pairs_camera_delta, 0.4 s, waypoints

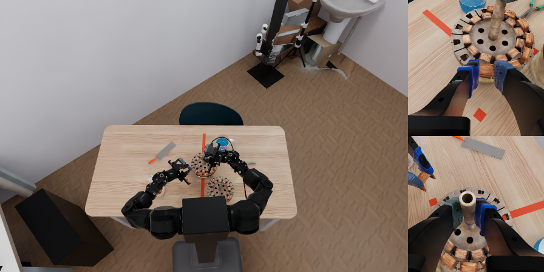R -1 112 1303, -74 3 67, 36 -83 43, 14. L -83 168 1307, 66 -25 71, 66 65 -39, 17. Camera 1370, -2 -48 -88

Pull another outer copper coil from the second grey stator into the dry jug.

R: position x=+5 y=+8 z=+7 rotation rx=-0.9 ry=+1.3 rz=-0.7 grip=-14 | L: position x=-144 y=+68 z=-16 rotation rx=-5.0 ry=-9.6 rz=-6.3 grip=-17
